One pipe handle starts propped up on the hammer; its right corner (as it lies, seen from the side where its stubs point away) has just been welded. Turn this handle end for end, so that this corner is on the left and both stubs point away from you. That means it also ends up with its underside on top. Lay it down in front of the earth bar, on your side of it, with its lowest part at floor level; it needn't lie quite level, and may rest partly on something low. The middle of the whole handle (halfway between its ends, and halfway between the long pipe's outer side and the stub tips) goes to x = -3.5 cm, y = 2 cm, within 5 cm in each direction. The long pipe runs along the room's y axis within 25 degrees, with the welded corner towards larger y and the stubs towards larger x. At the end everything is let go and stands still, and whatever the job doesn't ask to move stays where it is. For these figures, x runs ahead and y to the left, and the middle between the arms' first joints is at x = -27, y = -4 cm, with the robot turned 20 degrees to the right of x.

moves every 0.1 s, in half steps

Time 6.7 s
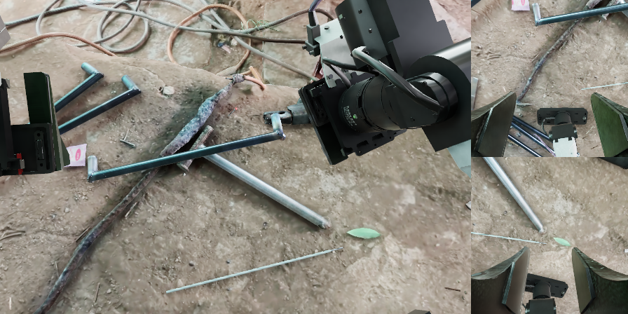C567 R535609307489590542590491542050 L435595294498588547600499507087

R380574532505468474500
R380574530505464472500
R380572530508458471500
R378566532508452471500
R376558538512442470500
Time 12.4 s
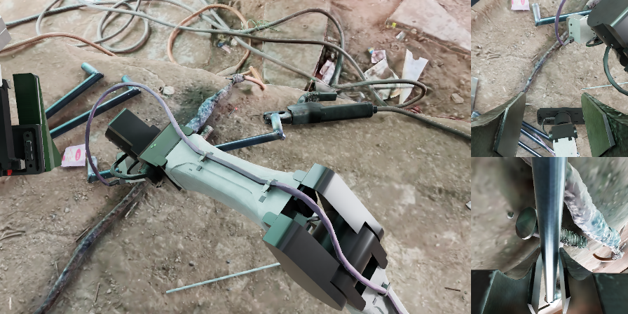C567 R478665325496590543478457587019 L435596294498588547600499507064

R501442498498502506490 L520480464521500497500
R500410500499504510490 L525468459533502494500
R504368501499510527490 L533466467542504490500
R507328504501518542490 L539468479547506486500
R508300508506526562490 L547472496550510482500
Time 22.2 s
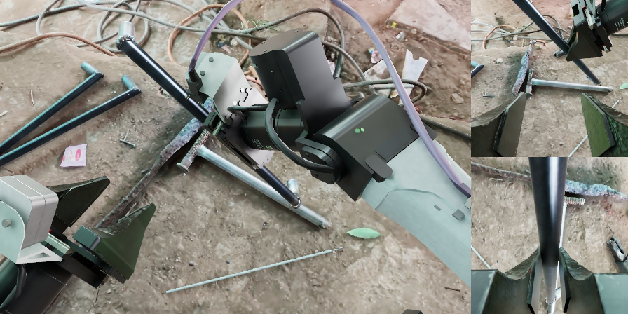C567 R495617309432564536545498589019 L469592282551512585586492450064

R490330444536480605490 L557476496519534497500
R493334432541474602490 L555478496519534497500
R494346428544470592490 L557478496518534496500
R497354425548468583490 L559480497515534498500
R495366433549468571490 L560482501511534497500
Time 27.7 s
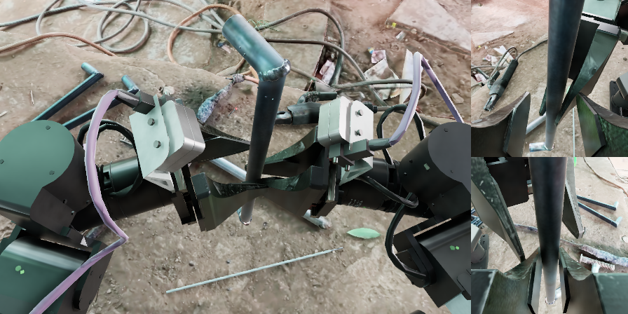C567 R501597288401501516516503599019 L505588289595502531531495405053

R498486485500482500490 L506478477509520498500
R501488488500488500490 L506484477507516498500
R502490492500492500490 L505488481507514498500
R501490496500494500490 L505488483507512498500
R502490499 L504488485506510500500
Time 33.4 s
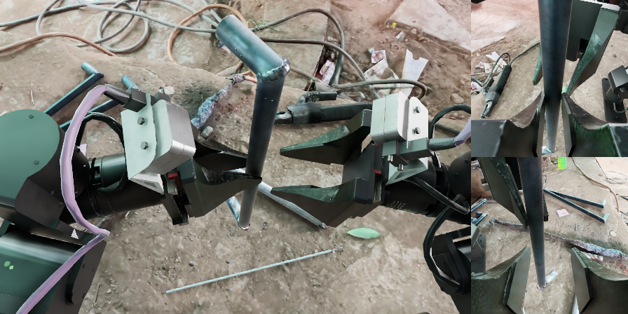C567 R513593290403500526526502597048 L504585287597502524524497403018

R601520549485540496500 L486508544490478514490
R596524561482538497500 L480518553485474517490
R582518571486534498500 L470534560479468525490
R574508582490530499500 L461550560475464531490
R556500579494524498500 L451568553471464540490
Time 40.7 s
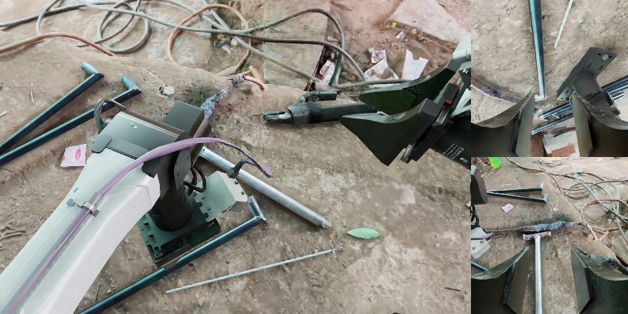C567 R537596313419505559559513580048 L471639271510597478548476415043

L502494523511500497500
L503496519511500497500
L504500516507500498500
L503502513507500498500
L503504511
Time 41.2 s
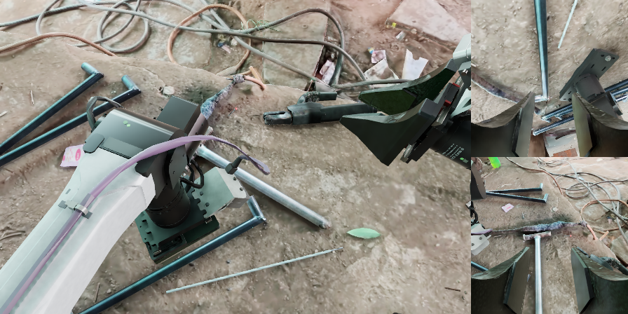C567 R537596313419505559559513580048 L471638273511598481547478415043

L503504511
L502502507
L501502502
hold
hold
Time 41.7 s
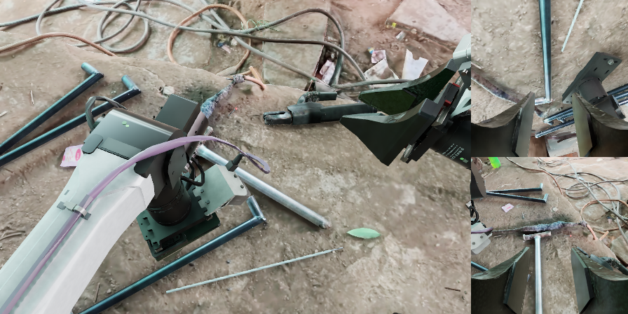C567 R537596313419505559559513580048 L471638274512598483547480414043

hold
hold
hold
hold
hold
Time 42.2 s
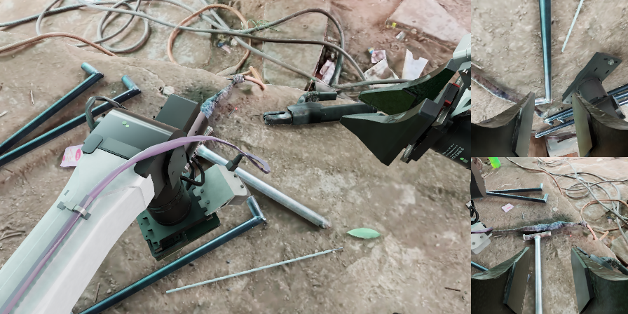C567 R537596313419505559559513580048 L471638274512598483547480414043

hold
hold
hold
hold
hold
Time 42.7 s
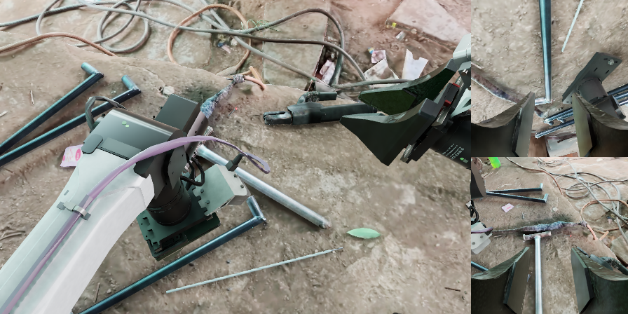C567 R537596313419505559559513580048 L471638274512598484547480414043

done
